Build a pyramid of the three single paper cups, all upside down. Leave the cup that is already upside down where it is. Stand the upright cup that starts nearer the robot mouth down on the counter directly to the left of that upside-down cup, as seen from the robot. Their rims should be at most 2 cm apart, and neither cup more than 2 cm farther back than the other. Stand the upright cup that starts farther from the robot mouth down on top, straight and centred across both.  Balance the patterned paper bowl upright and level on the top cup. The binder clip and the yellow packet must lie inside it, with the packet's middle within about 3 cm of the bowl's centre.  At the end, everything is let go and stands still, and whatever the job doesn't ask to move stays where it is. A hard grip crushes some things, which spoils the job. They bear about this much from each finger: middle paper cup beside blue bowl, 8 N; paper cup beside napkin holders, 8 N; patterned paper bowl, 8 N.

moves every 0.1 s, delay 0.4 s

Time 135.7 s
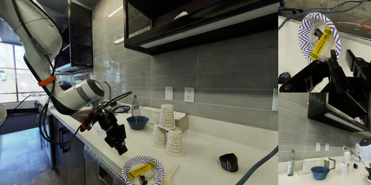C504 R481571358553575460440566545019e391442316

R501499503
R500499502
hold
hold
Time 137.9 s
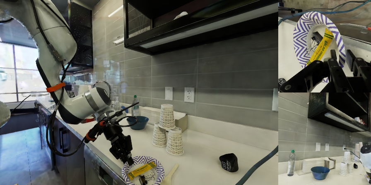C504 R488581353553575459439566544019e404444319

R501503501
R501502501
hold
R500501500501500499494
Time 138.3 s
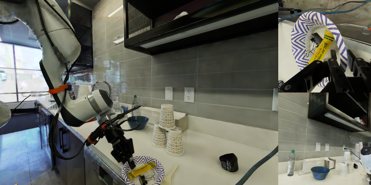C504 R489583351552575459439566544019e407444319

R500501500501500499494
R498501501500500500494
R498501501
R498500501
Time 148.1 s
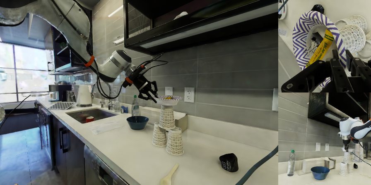C504 R522525399566572478431569520014e409445322

R500501502
hold
hold
hold
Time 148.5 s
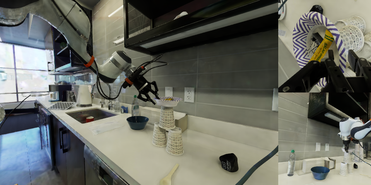C504 R522526399566572478431569520027e409445323

hold
hold
hold
hold
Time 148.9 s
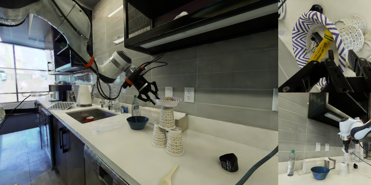C504 R522526399566572478430569520027e409445323

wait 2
R496496500
R492492502
R489487503
R486482502
R485478501
R484477499
R480472499499502499540
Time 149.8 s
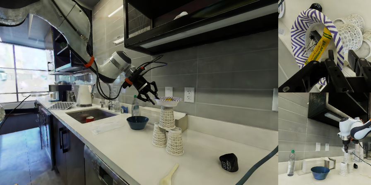C504 R520526401565573479430568519027e408445322

R476468500498502500540
R467456503498502500540
R459446506498502499540
R456441508499502499536
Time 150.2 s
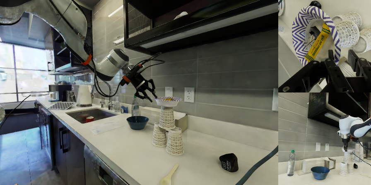C504 R517522403565573481430568519028e406445322

R455440507499502499528
R463451504499502500519
R472461501498502500511
R484476499
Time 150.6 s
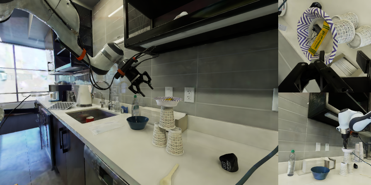C504 R509512405565573480430568519059e401444320

R493487497
R497494496
R498496496
R498496497
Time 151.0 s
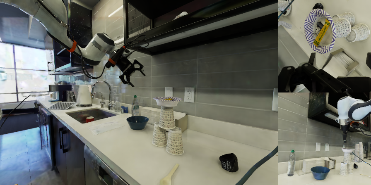C504 R498499408566572480430569519083e394443318

R498495497
R499495498
R499496500
hold
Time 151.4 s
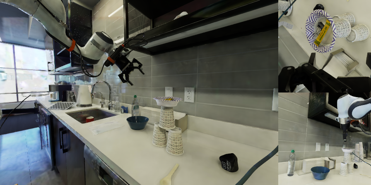C504 R497497408566572480430569519083e393443318

hold
R501502501
R502502501
R502501500
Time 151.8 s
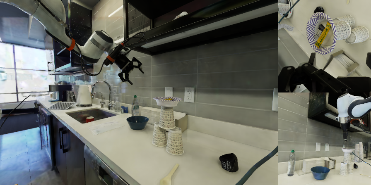C504 R497496407566572478430569519083e393443318

hold
hold
hold
hold
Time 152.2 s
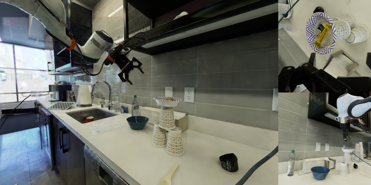C504 R497496407565572478430569519083e394443318

hold
hold
hold
hold
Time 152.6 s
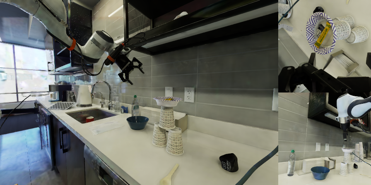C504 R497496407565573478430569520083e394443318

hold
hold
hold
hold
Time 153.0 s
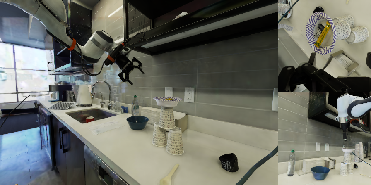C504 R497496408565573478430569520083e394443318

hold
hold
hold
hold
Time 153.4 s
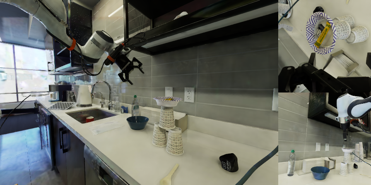C504 R497496408565573478430569520083e394443318

done
